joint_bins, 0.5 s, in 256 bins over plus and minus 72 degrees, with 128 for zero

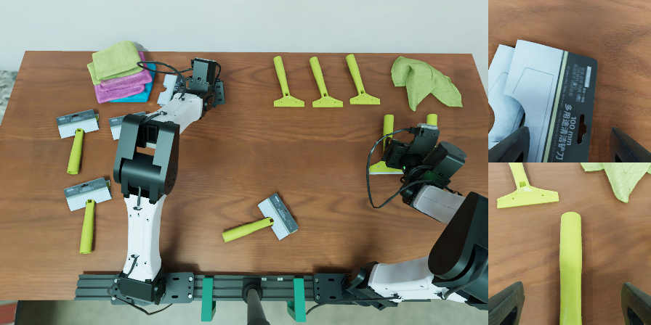R joints -30 98 34 29 -17 -10, 383 -417 83, 82 -15 -55, -18 -98 -1, 66. L joints -14 139 98 -9 -3 -16, 586 132 25, 64 -7 -76, 4 -99 13, 52. Camera 64 34 794, 34 -1 -94, 0 -100 1

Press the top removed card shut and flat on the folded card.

128 128 128 128 128 128 178 130 120 134 102 142 145 139
